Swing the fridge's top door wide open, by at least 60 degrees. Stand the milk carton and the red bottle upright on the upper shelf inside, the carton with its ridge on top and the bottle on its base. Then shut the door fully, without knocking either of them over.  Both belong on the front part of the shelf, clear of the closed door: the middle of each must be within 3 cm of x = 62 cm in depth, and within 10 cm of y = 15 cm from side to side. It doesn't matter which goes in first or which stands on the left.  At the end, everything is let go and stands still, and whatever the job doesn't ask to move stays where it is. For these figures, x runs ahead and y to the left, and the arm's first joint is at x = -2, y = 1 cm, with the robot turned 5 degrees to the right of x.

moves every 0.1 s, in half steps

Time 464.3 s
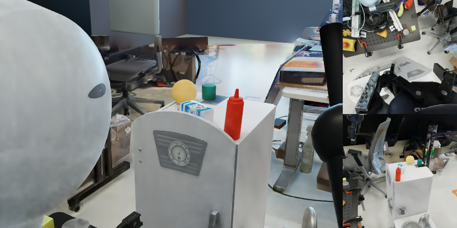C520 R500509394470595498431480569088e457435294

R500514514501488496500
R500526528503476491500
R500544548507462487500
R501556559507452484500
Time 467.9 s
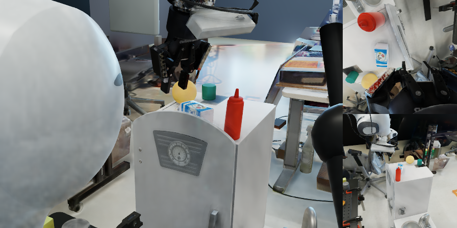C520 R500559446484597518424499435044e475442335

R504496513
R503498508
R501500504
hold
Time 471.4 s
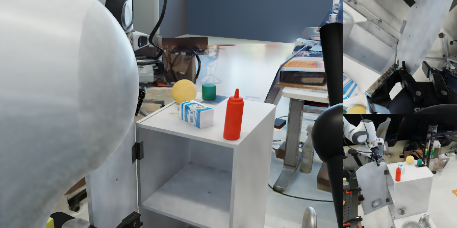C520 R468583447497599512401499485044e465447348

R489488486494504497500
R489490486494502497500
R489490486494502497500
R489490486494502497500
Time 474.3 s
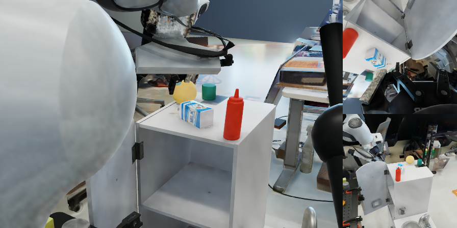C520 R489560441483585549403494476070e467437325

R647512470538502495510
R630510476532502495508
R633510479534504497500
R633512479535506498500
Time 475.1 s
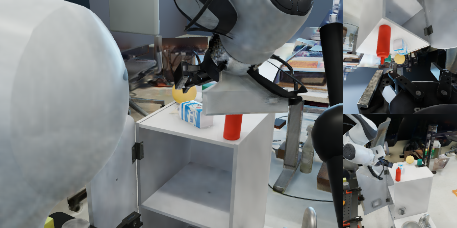C520 R514557437479560577403497476080e475438324

R593538476514512494500
R585538476510512493500
R579538477507512493500
R573538477504512493500
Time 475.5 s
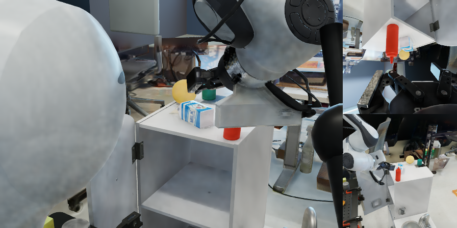C520 R520557436480552583402497478080e477439325

R572538478504512493500
R570540477501512493500
R572540475501512493500
R570542474501512493500
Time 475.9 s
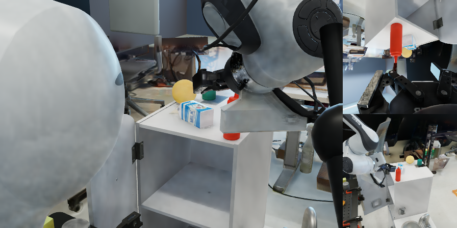C520 R523557436481548586402497480080e478439326

R565540477500512492500
R559542477497510492500
R554542477494510492500
R552540478494508492500
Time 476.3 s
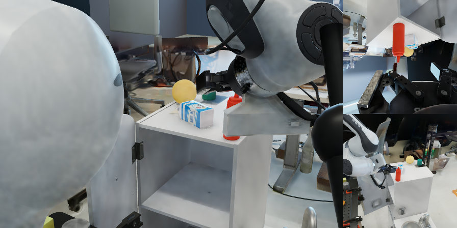C520 R525557436482546587402497481080e479439327

R552540478494508492500
R552540478494508492500
R545538480494508492500
R532530487494506494500
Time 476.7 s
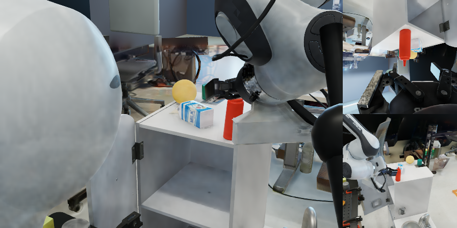C520 R530560433486547587401499484080e481440328

R516516496496502496500
R504504501
hold
R497496500
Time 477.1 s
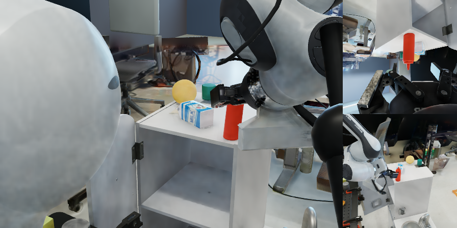C520 R532562433487548586401500485080e482441330

R493496499
R490498499
R490496499
R493496499
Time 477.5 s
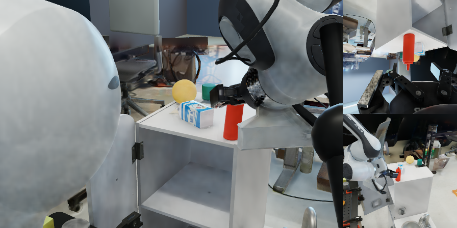C520 R532562433487549586401501485080e482441330

R494494497
R496494496
R496494496
R496496496
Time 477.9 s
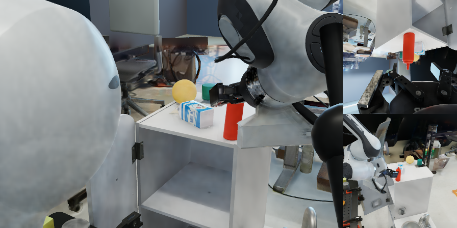C520 R532562433487549586401501485080e482441330

R496500496
R494502494
R497502494
R497502497
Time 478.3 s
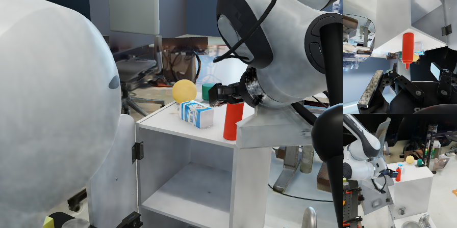C520 R531562433487549586401501485080e481441329

R499500499
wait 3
R503516517
R505534535
R505534535
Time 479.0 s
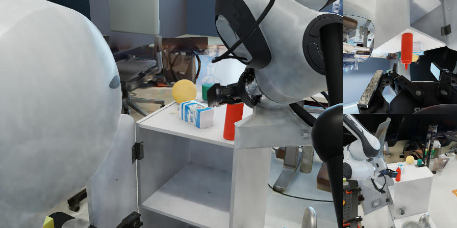C520 R530563433487549586401500484079e481441330

R509542548
R510546555
R513544558
R513544558
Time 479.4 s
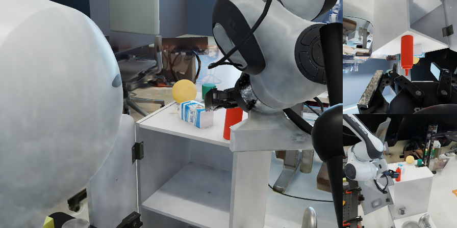C520 R530566438486550586401499485080e483443335

R515536548
R515532542
R513528538
R512526537
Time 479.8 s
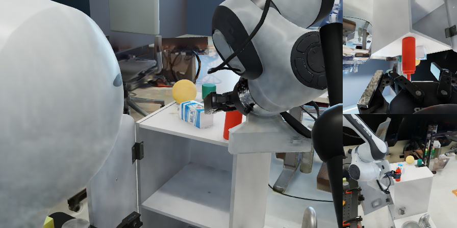C520 R530569441486550585401498485080e484445339

R512526537
R510526538
R510528538
R510524532
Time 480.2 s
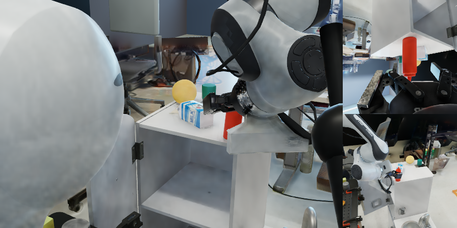C520 R529570444486550586401498485080e484446341

R512522525
R513520521
R513518518
R513516518
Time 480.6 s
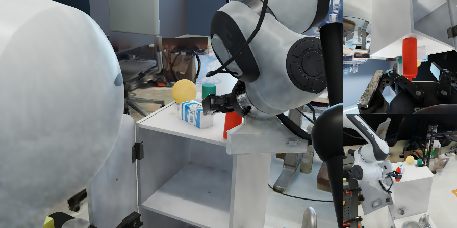C520 R529571445486550586401499485079e485447342

R513516518
R510516515
R507512513
R504506507
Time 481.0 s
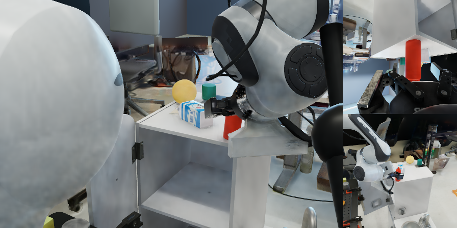C520 R531573447487550586401501485080e485449344

hold
R501494499
R501492496
R499492496
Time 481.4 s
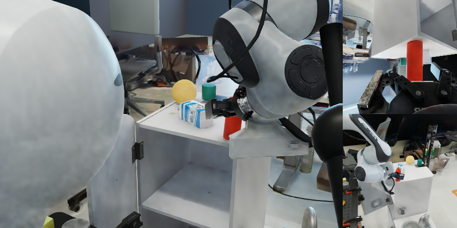C520 R531574447487550586401501485080e486449345

R499494496
R497494497
R496494496
R496496496
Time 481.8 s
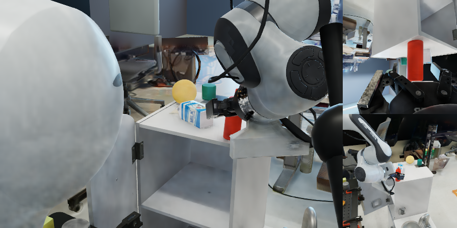C520 R531573448487549586401501485079e486449345

R496496496
R496496496
R496496496
R496496496
R497498494
R497500494
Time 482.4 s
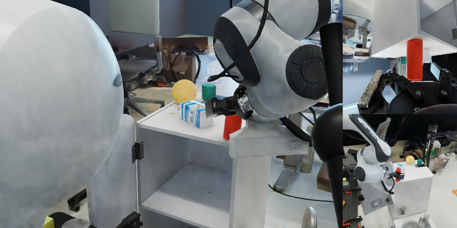C520 R531573447487549586401501485079e486449344

R499500496
hold
hold
hold
hold
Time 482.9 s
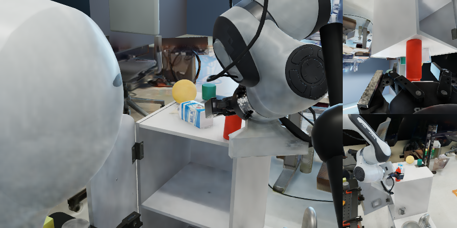C520 R531573447487549586401500485080e486449344

R500502500500500500460
R500502500500500500460
R500502500500500500460
R500502500500500500460
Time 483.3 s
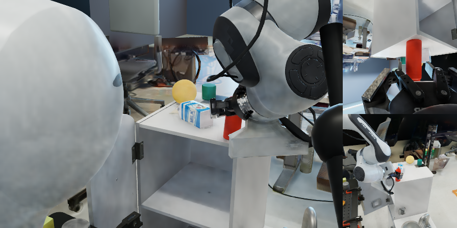C520 R531573447487549586401500485054e486449344

R500502500500500500460
R501500501500500500460
R501500501500500500460
R501500501500500500465
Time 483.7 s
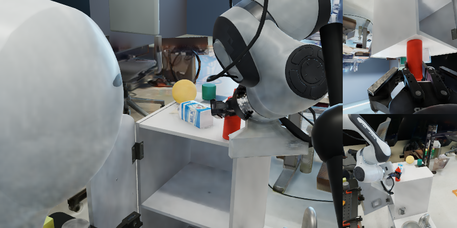C520 R531573447487549586401501485033e486449344

R501500501500500500466
R501500501500500500466
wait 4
R500482500
R499464499
R493442490
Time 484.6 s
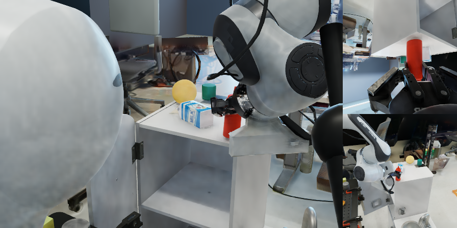C520 R531571447487548587401501484033e485448343

R487426482
R477430469
R471440458494502503490
R473464462494504503490
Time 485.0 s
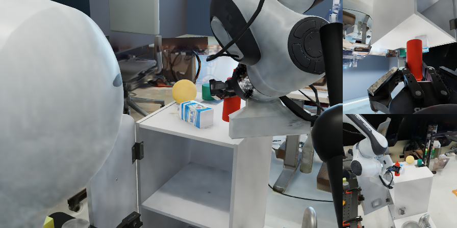C520 R529561445487547587401502484033e482444336

R478482471494502503490
R484496482493502501490
R489504489493502501490
R493506493493502501490
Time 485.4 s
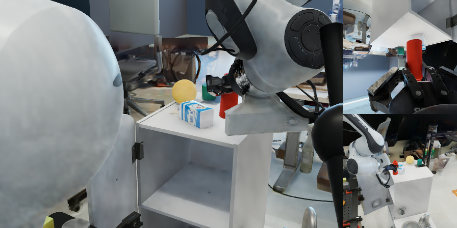C520 R528559443487546588401502484033e481442333

R493504493493502501490
R493502496493502501490
R493498499
R494498500
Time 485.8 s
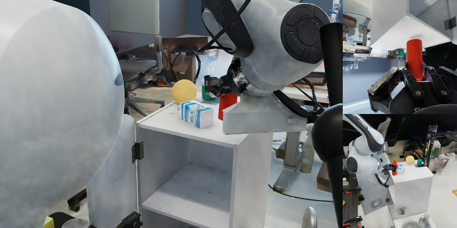C520 R527560443487549586401501485033e480442333

hold
hold
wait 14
R486506486
R467514471
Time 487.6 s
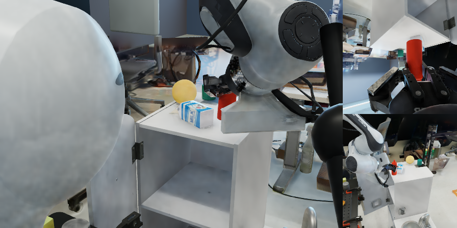C520 R526560442487550586401500485033e480441332

R449528458499498499490
R433538451
R426536453
R427546463
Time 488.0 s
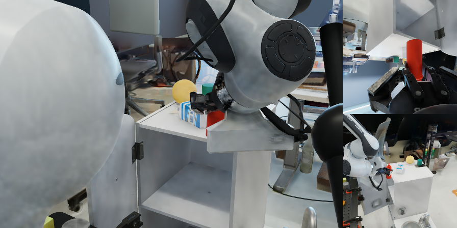C520 R519568435487552584401500485033e479441332

R430556474504498499490
R436564482
R456550493
R465562505
